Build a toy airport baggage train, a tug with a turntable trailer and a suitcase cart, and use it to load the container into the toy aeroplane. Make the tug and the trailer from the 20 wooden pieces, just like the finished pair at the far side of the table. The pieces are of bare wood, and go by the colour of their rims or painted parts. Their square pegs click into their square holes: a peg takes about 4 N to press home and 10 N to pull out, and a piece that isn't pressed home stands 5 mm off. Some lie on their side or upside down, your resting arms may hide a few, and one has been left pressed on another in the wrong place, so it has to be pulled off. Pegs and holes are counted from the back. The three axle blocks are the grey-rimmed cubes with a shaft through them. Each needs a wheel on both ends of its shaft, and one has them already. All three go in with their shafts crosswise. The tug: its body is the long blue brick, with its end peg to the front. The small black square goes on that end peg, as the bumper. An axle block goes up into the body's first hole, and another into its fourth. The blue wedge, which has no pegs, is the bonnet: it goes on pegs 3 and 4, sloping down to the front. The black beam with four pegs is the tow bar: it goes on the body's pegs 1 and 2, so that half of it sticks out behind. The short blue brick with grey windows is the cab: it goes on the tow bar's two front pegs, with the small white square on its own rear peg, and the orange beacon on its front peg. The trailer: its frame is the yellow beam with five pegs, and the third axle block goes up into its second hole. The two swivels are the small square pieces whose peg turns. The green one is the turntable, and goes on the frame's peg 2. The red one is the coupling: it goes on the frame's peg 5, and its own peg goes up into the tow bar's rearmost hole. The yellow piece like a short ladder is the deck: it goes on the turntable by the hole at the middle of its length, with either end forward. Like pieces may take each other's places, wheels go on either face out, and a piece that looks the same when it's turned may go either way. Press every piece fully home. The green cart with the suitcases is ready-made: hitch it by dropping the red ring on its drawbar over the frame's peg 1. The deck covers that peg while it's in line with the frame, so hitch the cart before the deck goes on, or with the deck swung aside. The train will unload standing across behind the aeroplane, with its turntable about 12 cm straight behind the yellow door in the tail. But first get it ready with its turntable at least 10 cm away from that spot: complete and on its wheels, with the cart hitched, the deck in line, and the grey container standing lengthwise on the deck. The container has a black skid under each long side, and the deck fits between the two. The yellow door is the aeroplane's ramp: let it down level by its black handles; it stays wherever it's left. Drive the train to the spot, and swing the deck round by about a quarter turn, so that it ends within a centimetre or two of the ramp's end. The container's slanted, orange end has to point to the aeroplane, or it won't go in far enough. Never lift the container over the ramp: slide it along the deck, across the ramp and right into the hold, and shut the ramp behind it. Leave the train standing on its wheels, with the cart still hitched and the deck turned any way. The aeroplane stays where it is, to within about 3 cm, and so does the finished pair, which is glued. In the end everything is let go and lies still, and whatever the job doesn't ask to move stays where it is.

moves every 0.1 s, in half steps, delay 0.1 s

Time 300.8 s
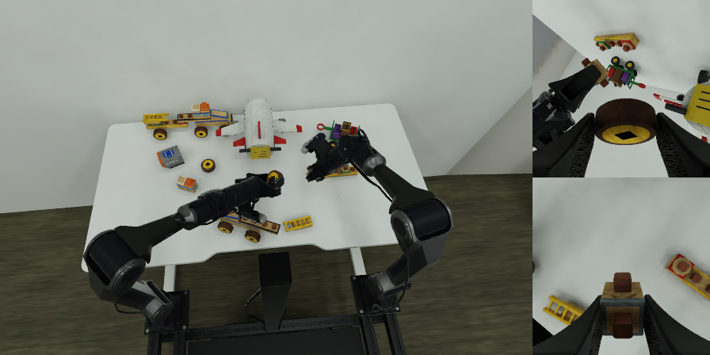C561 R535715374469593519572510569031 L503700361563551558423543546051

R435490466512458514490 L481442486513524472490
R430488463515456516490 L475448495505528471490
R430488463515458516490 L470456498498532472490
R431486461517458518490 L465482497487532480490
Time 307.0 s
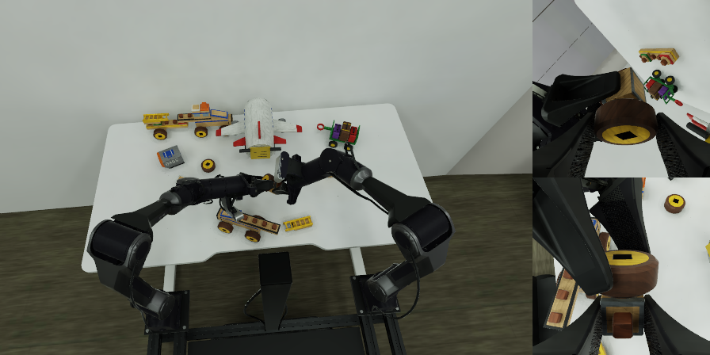C561 R506707358438578510514498599031 L498702359588537531452565559051

R486476504504500507490 L511524488497504502490
R484472505507500507490 L512526485495506503490
R482468505508500509490 L512530482495506503490
R480464506508502509490 L514532481494506506490
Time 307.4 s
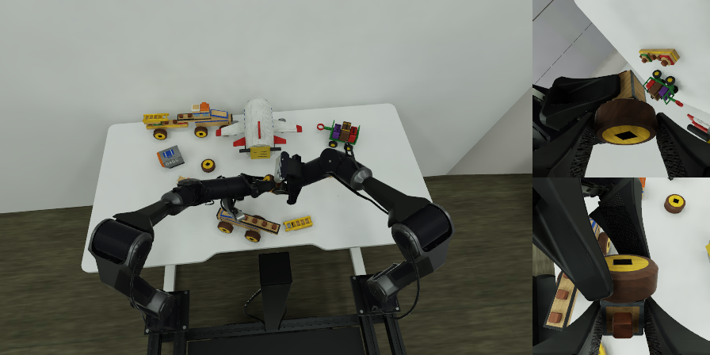C561 R506707358438578510514498599031 L499703359588536531452564560051

R481464508508502509490 L512528482493506504490
R480462506507502510490 L511528483493506504490
R480462506507500510490 L509528482493506504490
R480462506507500510490 L509526482493506504490
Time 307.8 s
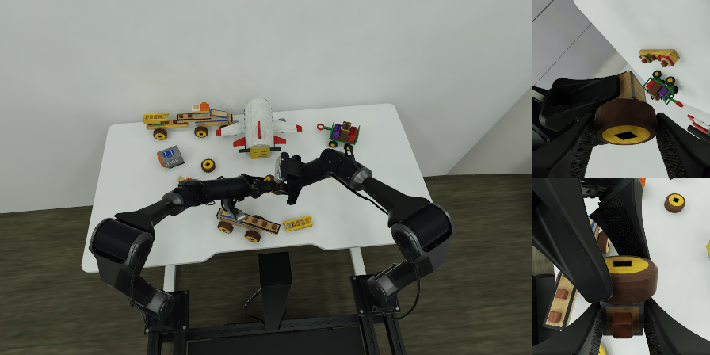C561 R506707358438578511514497599031 L499703359588536531452564560051

R480462506507500510490 L509526482493506504490
R480462506507502510490 L509526482493506504490
R480464506507500510490 L509526482493506504490
R482466505507500510490 L509528482493506504490
R495488503502500503490 L501510494497502502490
R506510501498500497490 L493492507500498500490
R506508501 L493494504500498500514
R503504501 L495496503500498500513
R503504501 L497496502500500500510
R508510502 L497496502
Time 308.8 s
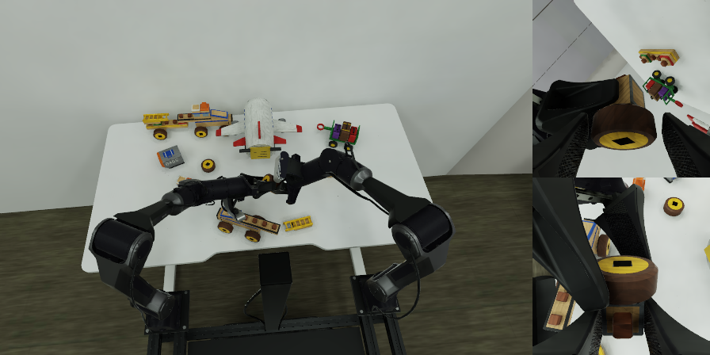C561 R505706358438577511514497599031 L499703359588536532452565559062

R508512502 L497496502
R510514501 L498496501
R507514500 L473488492
R507512500 L449478481
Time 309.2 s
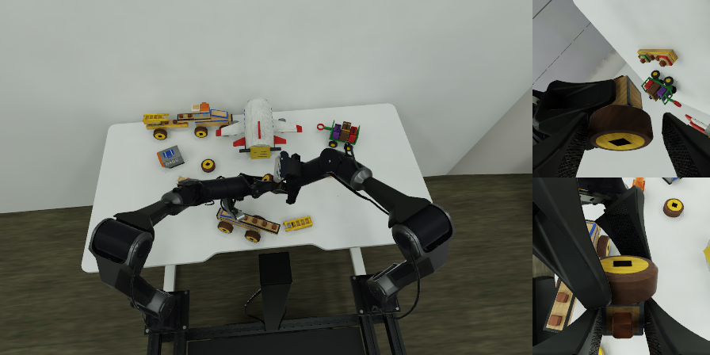C561 R505706358437577511514497599031 L498703359587537532451565559063

R506512498 L451466501494490494500
R506512498 L464460526488480489500
R506510498 L474462548480470484507
R506510498 L476464561477464484507
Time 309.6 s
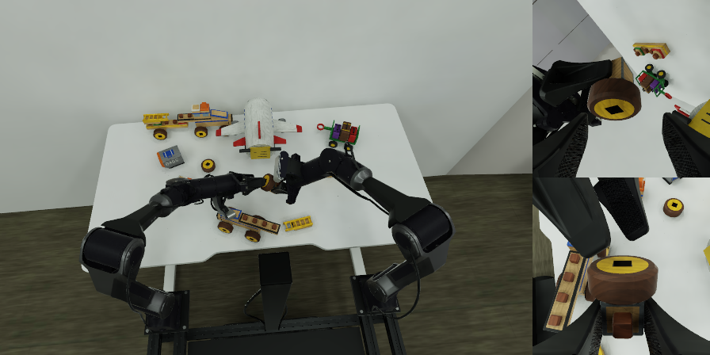C561 R505706358437577511514497599031 L491699360586536536449568553064

R504508499 L474466570476460482500
R504506499 L471468572475458480500
R502504499 L470472570474460479500
L469478569473460477500
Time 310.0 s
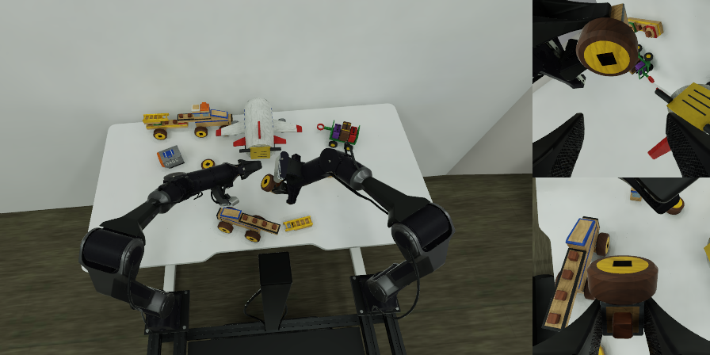C561 R506707358438578511514497599031 L487695370580535548447578532069

L466484568473460477500
L466488568472460475500
L464490565472460475500
L464490562473460474500
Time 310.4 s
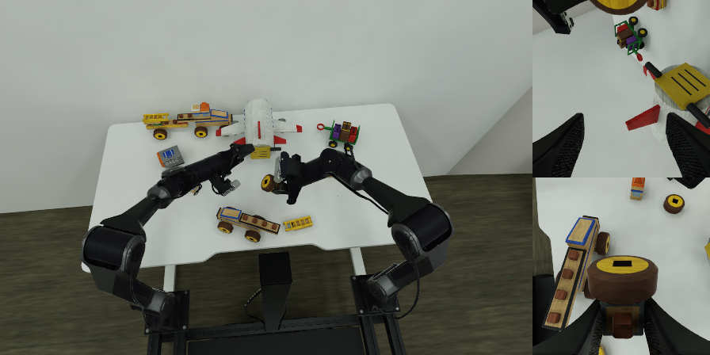C561 R506707358438578511514497599031 L483692379573534560452587508069

L463492560472462473500
L462492559474462472500
L460494555474462472500
L459494554474462472500
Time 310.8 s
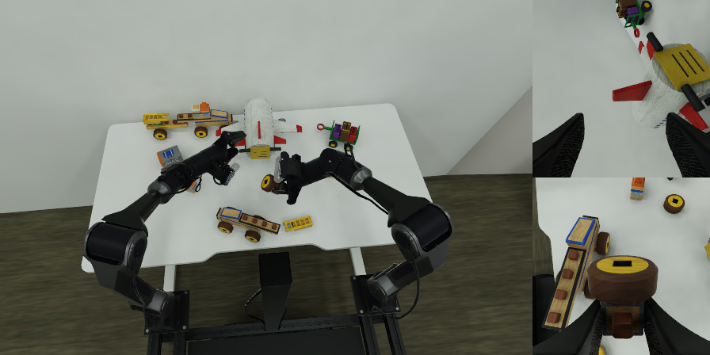C561 R506707358438578511514497599031 L477691388564534569465593486069

L458496552475462469500
L458498549475462469500
L457498548476464468500
L458498545476464468500
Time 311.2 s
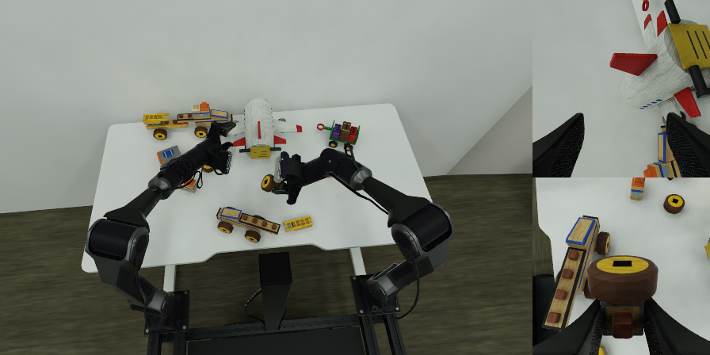C561 R506707358438578511514497599031 L472691395554536576484593468069

L458500542476464468500
L457502540478464467500
L456504539478464467500
L458504538478464467500
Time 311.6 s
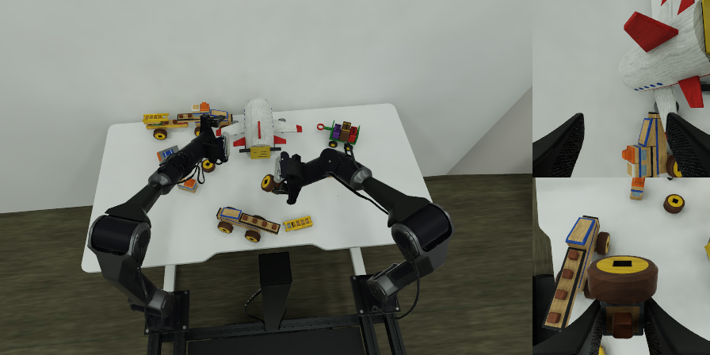C561 R506707358438578511514497599031 L465692401544538581507589455069

L458504535480464466500
L459506532480464466500
L458508530480464466500
L458508530481464464500
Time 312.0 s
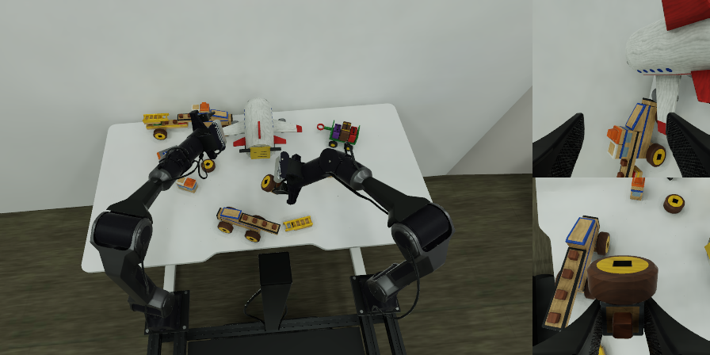C561 R506707358438578511514497599031 L459693406535540585531580449069

L461508528481464464500
L463508527483464463500
L469502525485468459500
L473498525489470457500
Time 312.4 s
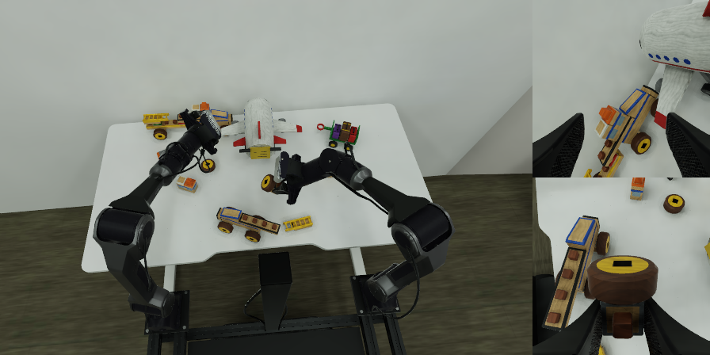C561 R506707358438578511514497599031 L454694410526544586555567450069

L473504518488472467500
L470512513486474478500
L467520508486476486500
L466522503485478488500
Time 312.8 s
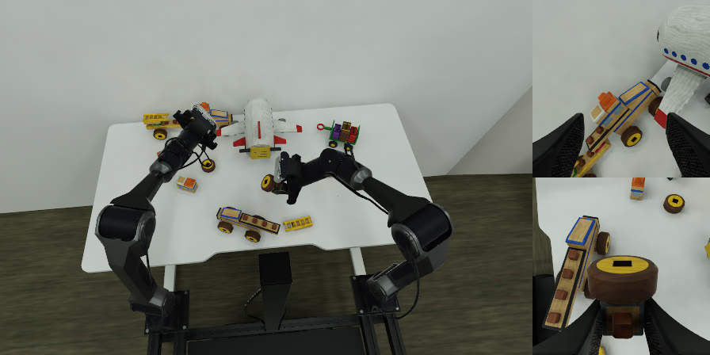C561 R506707358438578511514497599031 L450696413519547586572553455069

L469516508487474480500
L474510515489472469500
L475508517488468464500
L473512513487466463500
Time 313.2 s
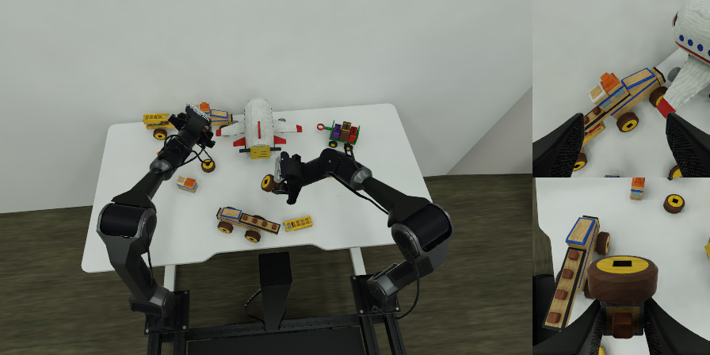C561 R506707358438578511514497599031 L445699414513552585583542462069

L471516510486464464500
L471518510486464464500
L472520509487464466500
L474520508487464466500
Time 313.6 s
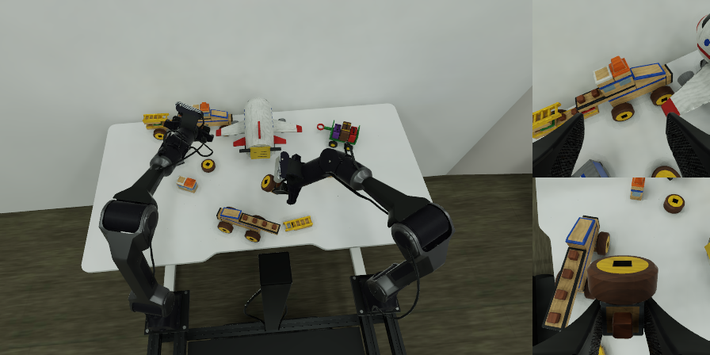C561 R506707358438578511514497599031 L441701415506557582595522478069

L474520505487464466500
L476520504487464466500
L478520503488464464500
L479522502488464464500
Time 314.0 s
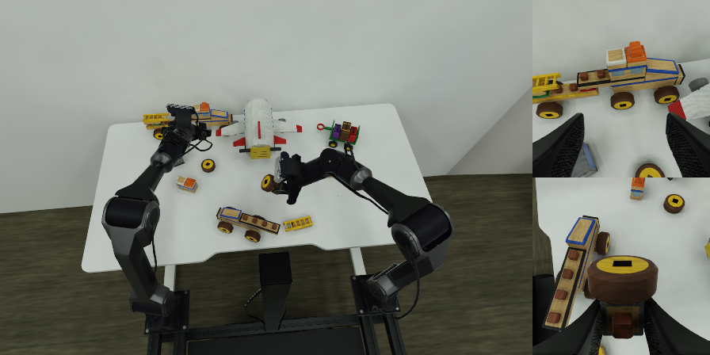C561 R506707358438578511514497599031 L437706416500563578600501499069

L481522500487464466500
L483522499487464466500
L484522498487464466500
L486522497487464466500
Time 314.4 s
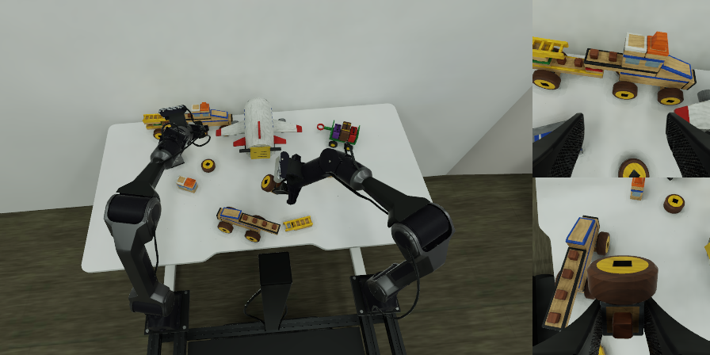C561 R506707358438578511514497599031 L434709416497568573597485517069

L486522497488464467500
L488522496488464467500
L489524495486462468500
L491524494486462468500
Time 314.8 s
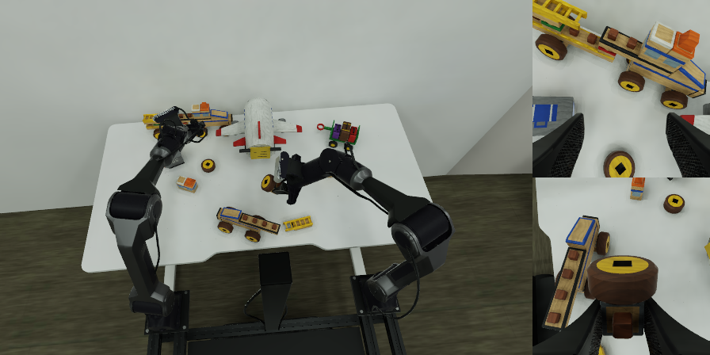C561 R506707358438578511514497599031 L432713415495574567587471538069

L494524492486462468500
L497524492486464468500
L497524492486464468500
L499522491486464468500
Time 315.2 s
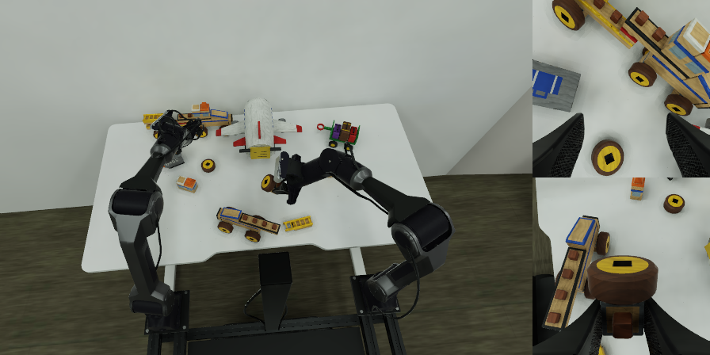C561 R506707358438578511514497599031 L431717414495580560571461558069

L501522490485462469500
L502522489485462469500
L505524489485462469500
L505524489486462471500
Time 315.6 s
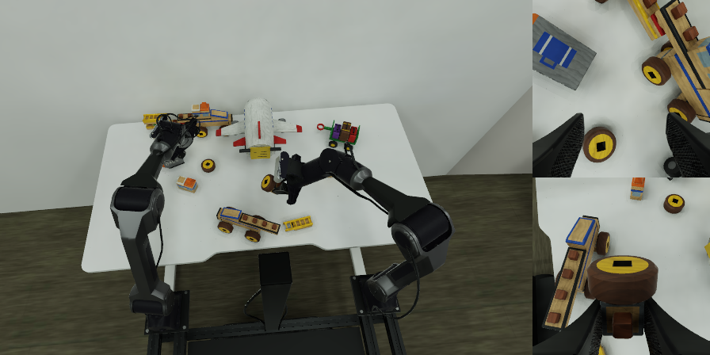C561 R506707358438578511514497599031 L431721412497586552550456575069

L507522488484462472500
L508522487483462471500
L510520486483462471500
L510522486481462472500
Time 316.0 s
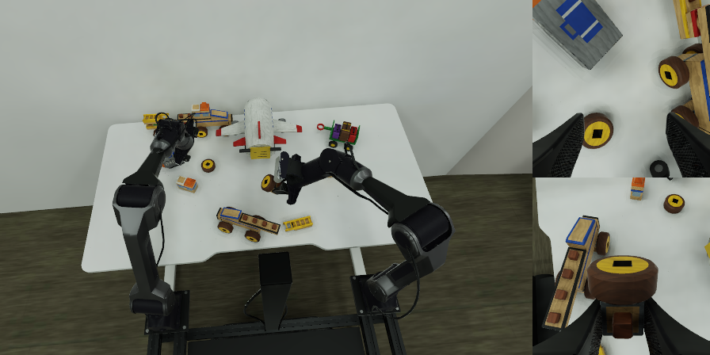C561 R506707358438578511514497599031 L432725410501591542522459588069

L513522487481462472500
L514520486480462473500
L516518487481466474500
L514516488483470478500
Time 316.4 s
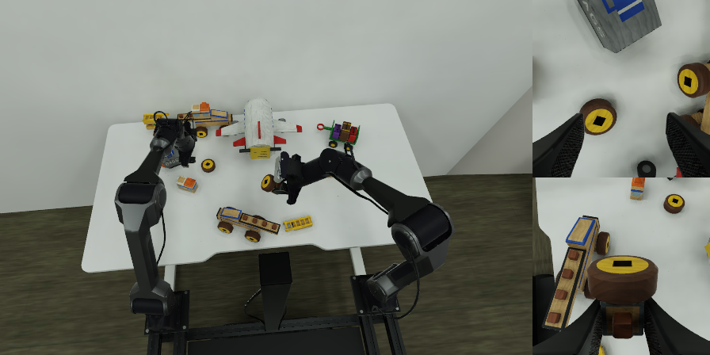C561 R506707358438578511514497599031 L434729407506594533496467594069

L512514490485474481500
L512512490487478484500
L513512491487478484500
L513512491487480484500
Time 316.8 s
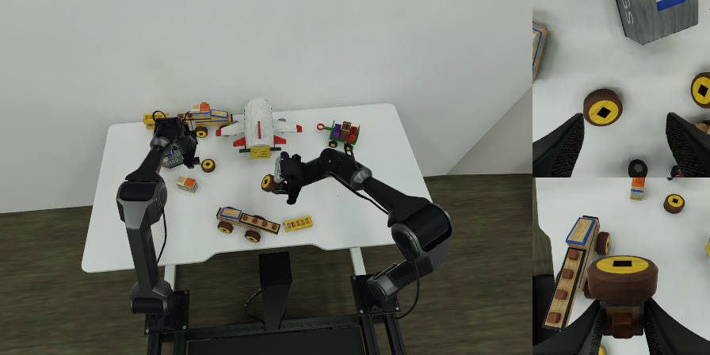C561 R506707358438578511514497599031 L435731406510595528482474595069

L510510493488482486500
L507504496492488491500
L503502498495494496500
hold
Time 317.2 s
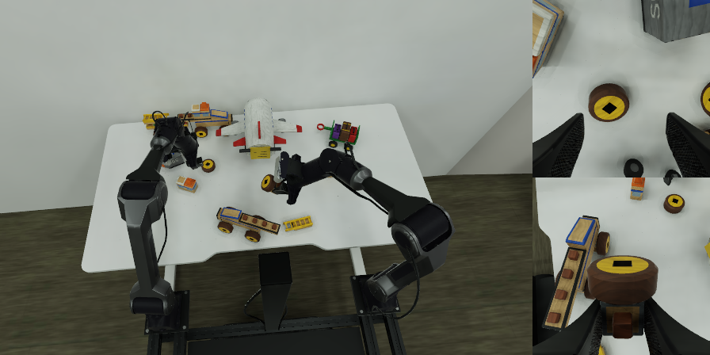C561 R506707358438578511514497599031 L437732405513596524472480594069

hold
L507506496492490491500
L513512491486480486500
L515514490486480486500
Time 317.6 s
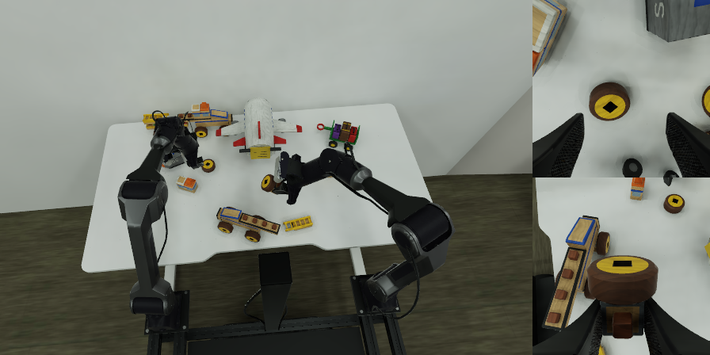C561 R506707358438578511514497599031 L437733405515596522469483593069

L513514491488484489500
L511514495492488491500
L511514498492488491500
L511514498492488491500
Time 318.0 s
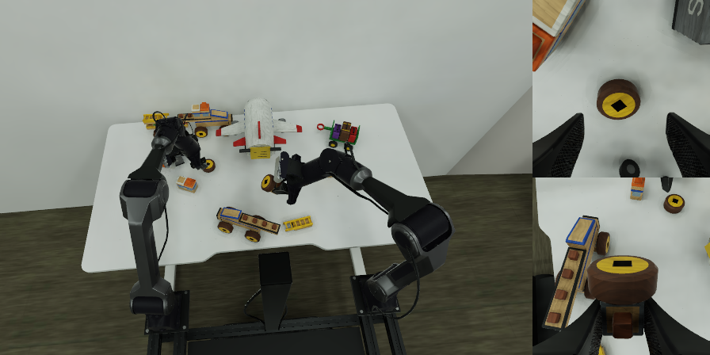C561 R506707358438578511514497599031 L439735404518597518459491591069

L509516496490490492500
L507510496494492494500
L505506497495496496500
hold
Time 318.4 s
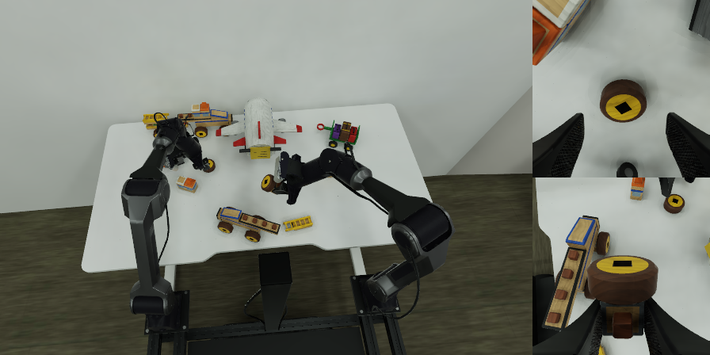C561 R506707358438578511514497599031 L440737404521597515454496589069

hold
hold
hold
hold
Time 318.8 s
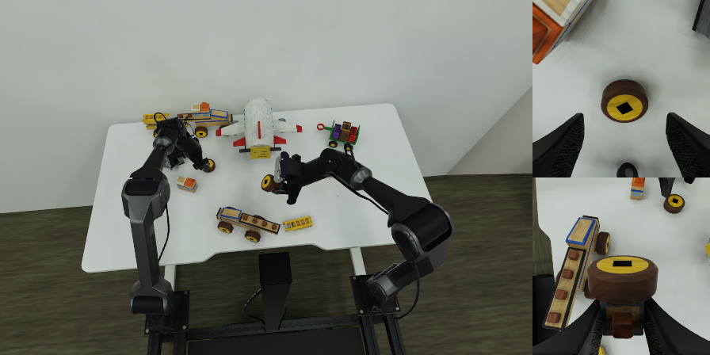C561 R506707358438578511514497599031 L440738403521597515454497589069

L505516504
L509528506
L512536507501498502500
L508528509
